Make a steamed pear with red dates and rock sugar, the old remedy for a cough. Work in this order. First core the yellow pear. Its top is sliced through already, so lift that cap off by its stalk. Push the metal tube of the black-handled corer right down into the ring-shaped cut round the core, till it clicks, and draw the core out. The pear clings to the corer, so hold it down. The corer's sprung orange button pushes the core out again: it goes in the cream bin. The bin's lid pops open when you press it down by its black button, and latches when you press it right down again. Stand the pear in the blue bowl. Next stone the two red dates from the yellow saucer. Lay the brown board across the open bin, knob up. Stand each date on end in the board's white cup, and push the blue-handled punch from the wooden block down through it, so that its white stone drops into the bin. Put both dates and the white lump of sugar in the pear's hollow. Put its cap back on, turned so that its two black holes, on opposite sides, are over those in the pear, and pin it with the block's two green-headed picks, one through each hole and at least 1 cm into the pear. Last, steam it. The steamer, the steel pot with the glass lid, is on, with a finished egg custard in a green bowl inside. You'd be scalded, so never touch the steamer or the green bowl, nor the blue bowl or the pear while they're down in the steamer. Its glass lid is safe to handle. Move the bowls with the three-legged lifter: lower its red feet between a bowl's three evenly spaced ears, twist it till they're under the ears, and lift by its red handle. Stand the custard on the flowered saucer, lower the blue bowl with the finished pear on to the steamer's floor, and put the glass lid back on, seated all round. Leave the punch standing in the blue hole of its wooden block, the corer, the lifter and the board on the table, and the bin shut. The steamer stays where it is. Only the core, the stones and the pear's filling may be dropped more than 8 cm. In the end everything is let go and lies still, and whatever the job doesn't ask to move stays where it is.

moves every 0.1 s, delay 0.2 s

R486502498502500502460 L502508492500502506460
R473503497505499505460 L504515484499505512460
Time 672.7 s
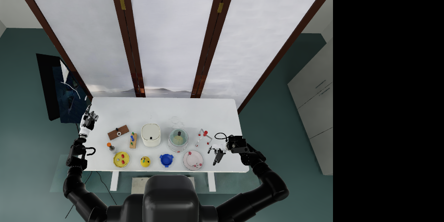C560 R572777326434557451495562579091e610693275 L388744395537431562458547577098e391735278

R453505492507498508461 L505528471498508522463
R440508489509498510478 L506535462498510529480
R433509487510497511493 L506541457497511531494
R431510486510497512500 L507540456497511531500
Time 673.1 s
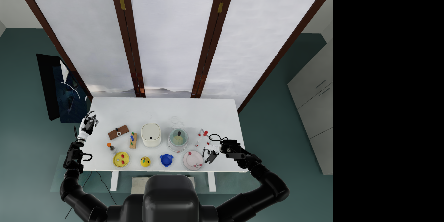C560 R558779326430556456489553584033e610694275 L391752386558443559455537581041e388734275

R430510490509496512500 L507540456497511532500
R430511493509496511500 L507539456497511532500
R429511500510496511500 L508539457497512531500
R428512503509495512500 L508539456498512531500
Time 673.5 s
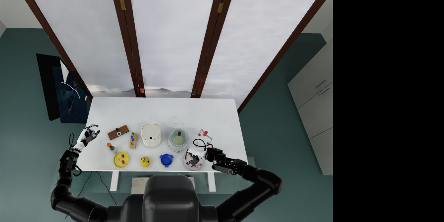C560 R530781324422550463480535591028e607700282 L395769368585480548455519587036e382729266

R429512509509496512500 L507535461498510528500
R429512512509496512500 L507531464498509525500
R435512511509496510500 L505521475498507518500e496492486
R440511509508496509500 L503514483498504511500e497497489
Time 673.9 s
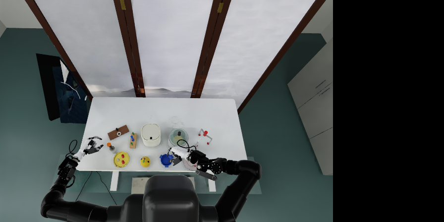C560 R502784329415542468472515595028e595712296 L399784352592521534465504594036e378722260

R456507505505497507500 L500505493500501505500
R470505502503498505500 L500502497
R486503501
R494501499
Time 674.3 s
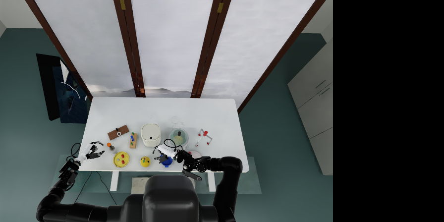C560 R482787333412536469467502594028e582723303 L400789346589535528470501595036e377720256

hold
hold
hold
hold
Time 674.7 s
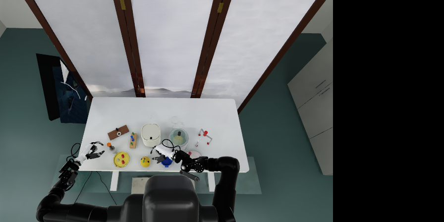C560 R480788333412535468466501594028e579725304 L400789346589535528470501595036e377720256

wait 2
R492501497
R484502494
R477502491
R474502490
R477501490e486515499
R481501491e491516497
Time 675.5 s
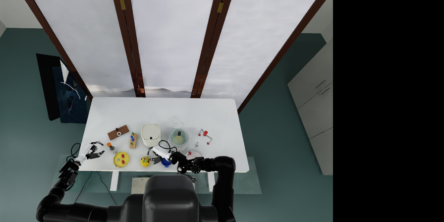C560 R473789331412535469467501594028e575728305 L400789346589535528470501595036e377720256

R493505494
R498503496
hold
hold
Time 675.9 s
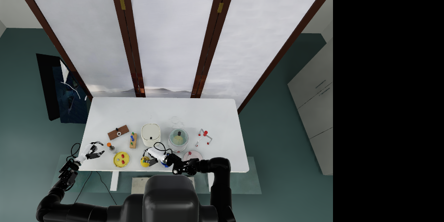C560 R468789329412535469467501594028e571732304 L400789346589535528470501595036e377720256

R500500500500500500473 L508504502
R500500500500500500473 L515509504
L522512506
L524513507
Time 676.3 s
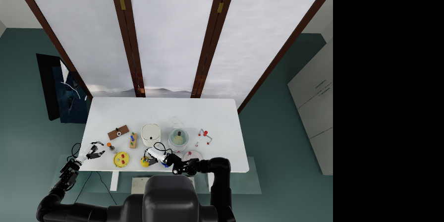C560 R468789329412534469467501594007e571732304 L402791346589535529469501595036e377721256

Re503508496 L522510506
Re504509495 L518508505
R502492500 L509504503
R501480502 L504501501
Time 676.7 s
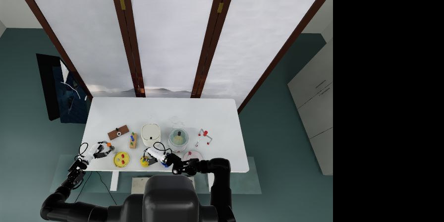C560 R467788329412534468466500594008e572732304 L410795349589535528469501595036e379725258

R507476501
R516482498501501500497
R537496494500504499497
R552506490500505500497
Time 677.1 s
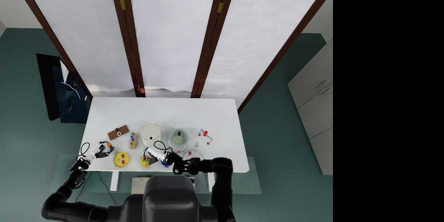C560 R469782328411534469467501594008e575730303 L411796349589535528469501595036e379726259

R565514489499507499497
R568514490500508500497
R570514495500508500497e551497457 Le500504496
R572515498499508499497e547495452 Le500504496
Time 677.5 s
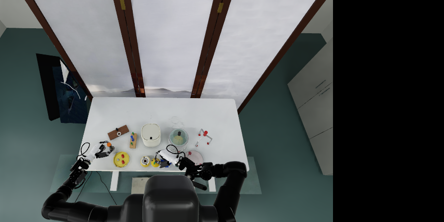C560 R489784324410534474473500596008e591727296 L411796349589535528470501595036e379726258

R574519503498509498497
R573519508498508498497
R571516515499508498497
R571515518500508498497
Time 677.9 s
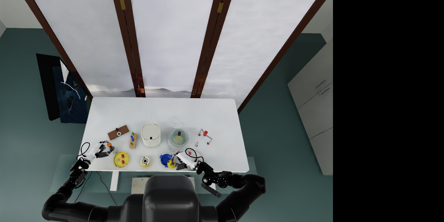C560 R515789324407533483481500598008e607724281 L411796349589535528470500595036e379727258

R563514517500507499497
R556513515500506499497
R537513509500504499497
R523515505500503499497
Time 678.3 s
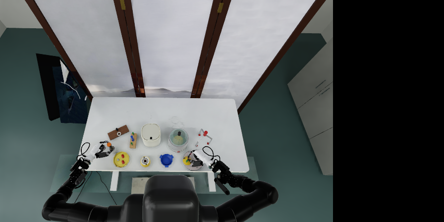C560 R541794331406534491491500600008e613720272 L411796349589535528470501595036e379727258

R509516502e499513497
R502516501e498515498
R499512496
R498504497
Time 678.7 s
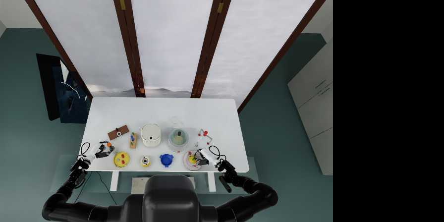C560 R549800334406535495494499600008e613722270 L411796349589535528470501595036e379727258

hold
hold
R499500500500500500540 L500500500500500500465
R499500500500500500540 L500500500500500500465
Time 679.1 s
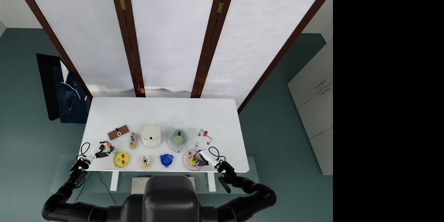C560 R549802333406535495494500600008e613724270 L411796349589535528470501595036e379727258

R499499499500500500540 L500500500500500500488
R499499499500500500540 L500500500500500500487
R500499500500500500540 L500500500500500500487
R501500500500500500524
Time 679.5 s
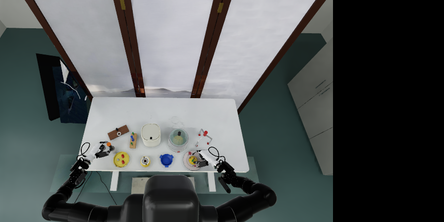C560 R549802333406535494494500600054e613724270 L411796349589535528470501595017e379727258

R501500500500500500509
hold
hold
hold
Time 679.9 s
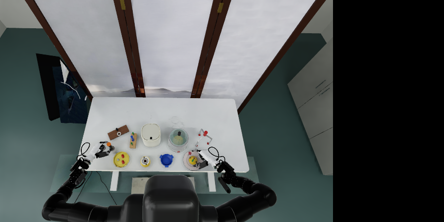C560 R549802333406534494494500600086e613724270 L411796349589535528470501595017e379726257

hold
R498489500 L500488501
R495478499 L500477502
R479469489502496500500 L511473498501502500490
R466467479503493499500 L523475493501504500490
R453469475503492500500 L541477486500506500490
R447472477503492500500 L552478481500507500490
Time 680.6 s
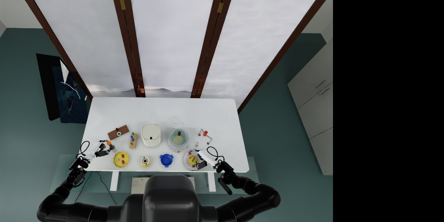C560 R543794329407535492491500600086e614720269 L415788348590535526472501596017e378721256

R438480483503492501500 L560480477501509500490
R432486489503491501500 L560484477500509500490
R428493494502490501500 L561488477500509499490
R427497498503490501500e465537536 L562490476501509499490
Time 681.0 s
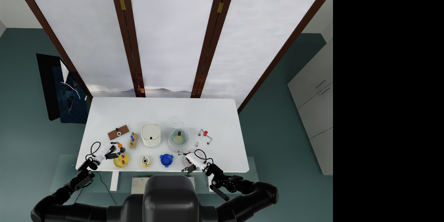C560 R522785322409538484481496598086e612720274 L436781341592536517482501598017e377717255

R428504507503490501500e457538535 L558494478500508499490
R431513511501491501500 L553496481500507499490
R441516517502492501500 L538497487501505499490
R449515520503492501500 L526496491501504498490
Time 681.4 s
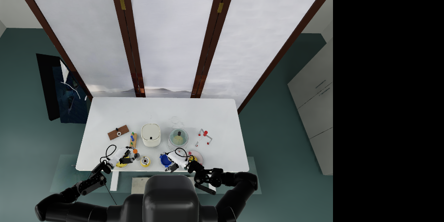C560 R496787323412539474470493595086e599733287 L460779332593536506493501600017e378721258

R464512516502494501500 L511498497
R475506511501496501500 L504498499
R488503505
R495499501
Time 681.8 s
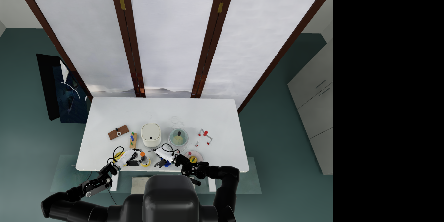C560 R479793331414539468461491592086e583740295 L468778328594535502498501600017e379725260

R498498500
R498498500
R498499500
R498499500
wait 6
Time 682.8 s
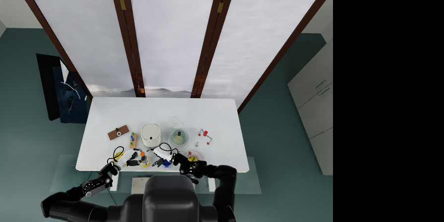C560 R477794331414539467460491591086e581741296 L469778328594534502498501600017e379725260

hold
R496506499 L500505500
R493513498 L500509499501500501490
R490518495 L500512499
R489519495 L501512499
R489519495 L500511499
R489519495 L500510499
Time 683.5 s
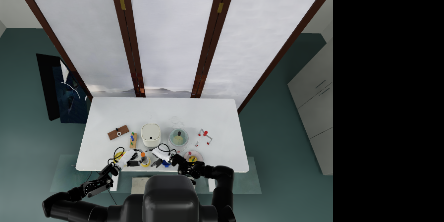C560 R474798331414539467461490591086e577744296 L469781328593535502498499600017e380727260

R490518494 L500506500
R490516494 L500503500
R494509496
R498504497
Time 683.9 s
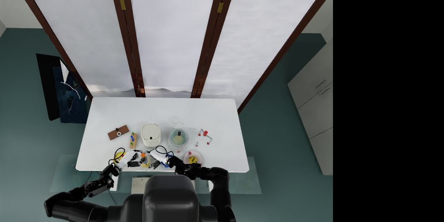C560 R470805330414539467461490591086e572748294 L469784328594535502498499600017e380729260

R500501498
hold
hold
hold
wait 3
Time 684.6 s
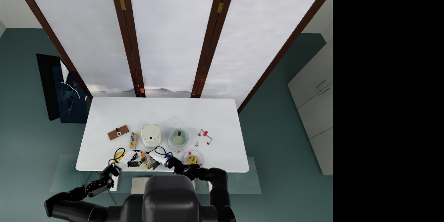C560 R469806330414539467460490591086e571749294 L469784328594535502498499600017e381729260

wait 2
L500507500
L500515500
L500519500
L500519500
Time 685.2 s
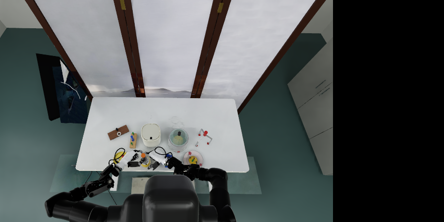C560 R469807329414539467460490591086e571749294 L469786328594535502498499600017e381730260

L500518500
L500516500
L500511500
L499505499
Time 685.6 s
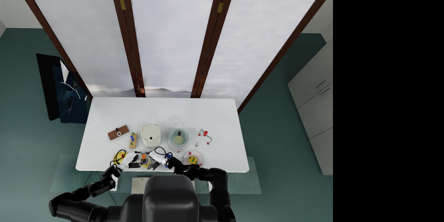C560 R469807329414539467460490591086e571749294 L469793328594535502498499600017e383734261

L499502499
L499502499
L499502499
L499502499
L499502499
L499502499
L499502499
L499502500
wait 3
R500500500500500500461
R500500500500500500461
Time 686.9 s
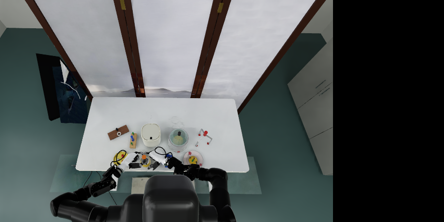C560 R469807329414539467460490591086e571749294 L469794329594535503498499600017e383736261

R500500500500500500485
R500500500500500500488
R500500500500500500488
R500500500500500500488
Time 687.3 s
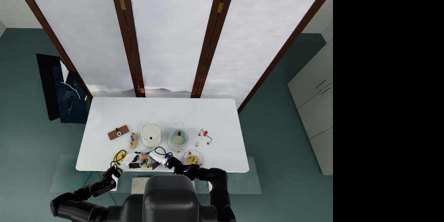C560 R469807329414539467460490591067e571749294 L469794329594535503498499600017e383735261

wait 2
L499492501
L500483502
L501473503
R501501503 L502467504
L501467503
L501467503
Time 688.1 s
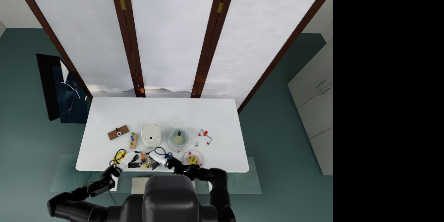C560 R469807329414539466460491591067e571749294 L468789328593536502497501600017e381732261

L502471502
L502474500
L502483501
L502491502
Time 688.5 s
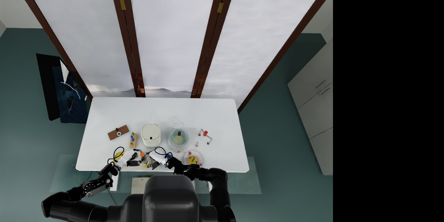C560 R469807329414539467460490591067e571749294 L468779328593536502497501600017e379726260

L502494502
L502494502
L502494502
L502495502
L502495502
L502496502
L502496502
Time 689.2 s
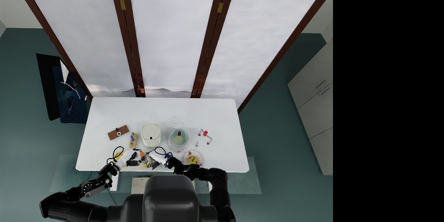C560 R469807329414539467460490591067e571749294 L468776328593536502497501600017e379724260

L502496502
L501496502
L501496502
L501497501
L501497501
L501497501
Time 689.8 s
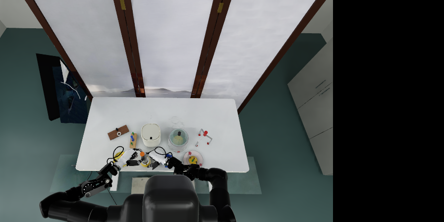C560 R469807329414539467460490591067e571749294 L468776328593536502498500600017e379724260

L501498501
L500498501
L500498501
L501498501
L501498501
L501498501
L501498501
R500500500500500500529 L501498501
R500500500500500500529 L500498501
R500500500500500500514
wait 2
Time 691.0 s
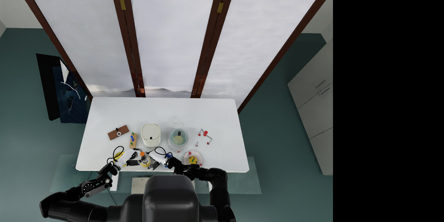C560 R469807329414539467460491591085e571749294 L469775328594535502498500600017e379724260

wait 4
R510495505 L496496512
R520490510 L492493524
R521477515503500497500 L491492525
R516466515505499494500 L493493520
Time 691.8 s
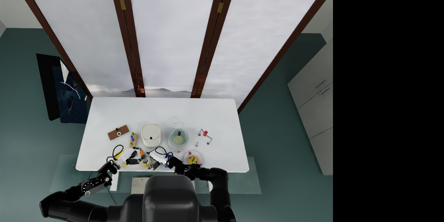C560 R471806330414539466460491591086e572748295 L468774331594535502498500600017e379724261

R508447518507497492500 L497496510
R504437521509496490500 L499498503
R501442527511495490500
R501453531510495490500
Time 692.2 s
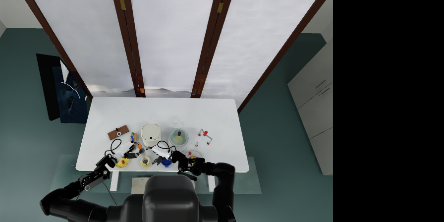C560 R476791335419549466457490590086e578737299 L465772338593535503497499600017e379723263

R502473529507497492500
R502486526506498495500
R501496529504498494500
R500498537505497493500
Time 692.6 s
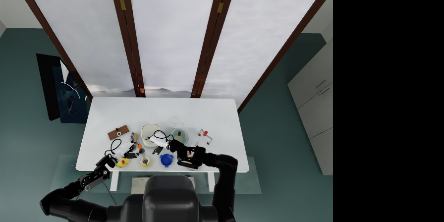C560 R477776346428562468450486586086e577723305 L465772338593535503497499600017e379723263

R499498533505498495500
R499498524504499496500
R499499511
R498499504
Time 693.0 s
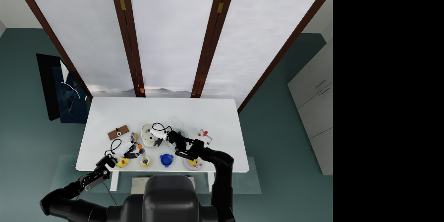C560 R477775359434569470447485583086e571720307 L465772338594535502498500600017e379723263

hold
hold
hold
hold
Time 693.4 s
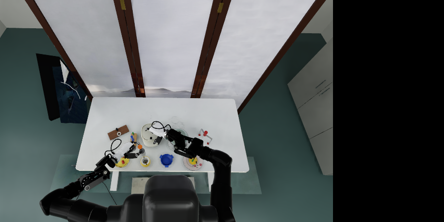C560 R477775361435570471446485583086e569720308 L465772338594535502498500600017e379723263

R500503500500500500460
R500505500500500500460
R500507499500500500460
R500508499500500501460
R500508499499500501468
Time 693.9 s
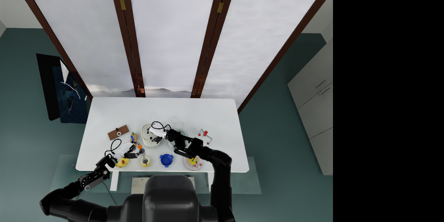C560 R477776361435571471446485583042e569720308 L465772338594535502498500600017e379723263

R501509500499500500492
R500509500
R500509499
R500509499
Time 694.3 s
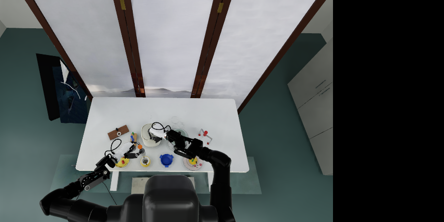C560 R477779361435570470446485583000e569722308 L465772338594535502498500600017e379723263

R500510499
R500509499
R500509499
R500505500
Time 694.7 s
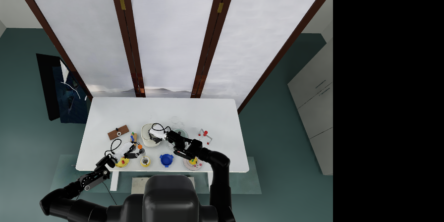C560 R477782361435570470446485583000e568724308 L465772338594535502498500600017e379723263

R500504499
R501503499
R501503499
R501495496
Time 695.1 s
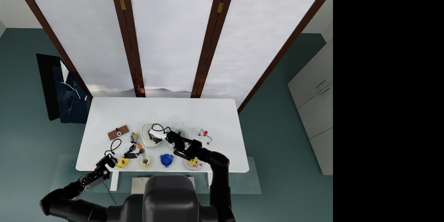C560 R476783361435570470446485583000e567724307 L465772338594535502498500600017e379723263

R501488492
R504481480
R507480470
R514475471
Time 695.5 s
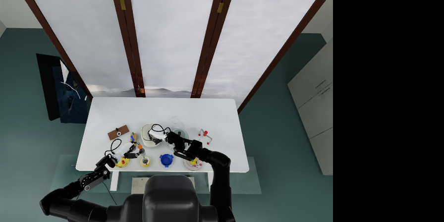C560 R477780358435570470446485583000e570723307 L465772338594535502498500600017e379723263

R520469478
R519474486
R514483490
R508491495
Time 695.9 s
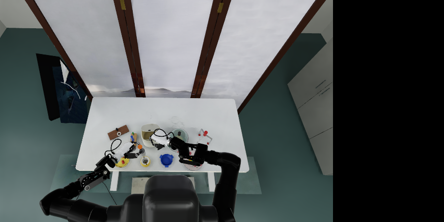C560 R481771347435570469445485582000e579717305 L465772338594535502498500600017e379723263

R503496500
R501499501
hold
hold
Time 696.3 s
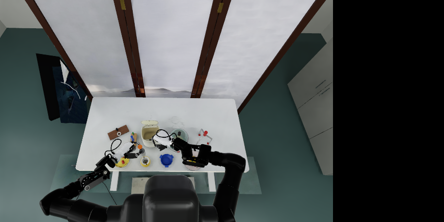C560 R484768345435570470446485583000e583715304 L465772338594535502498500600017e379723263

R503489507506497498500
R505479514513494496500
R509464524522489493500 L504490506501500502490
R512455529528485490500 L508479511502500504490
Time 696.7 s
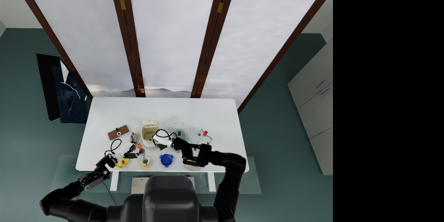C560 R484765346438573472442482580000e583713304 L465772338594535502498500600017e379723263

R513449531530485490500 L517463521504500506490
R514451530529486491500 L523457526505500508490
R511462524522490493500 L526464526506501507490
R508472518516493495500 L525477523504501506490
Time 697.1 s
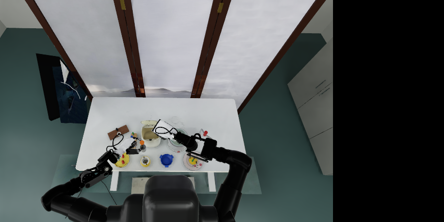C560 R488748356453588492424464554000e585703303 L469764343590543504496498600017e381722268

R503491509509496498500 L522491521503500505490
R500505504503499500500 L521496520503501504490e518496529
R500509500 L524505525502501505490e524495533
R499504499 L527509532504500507490
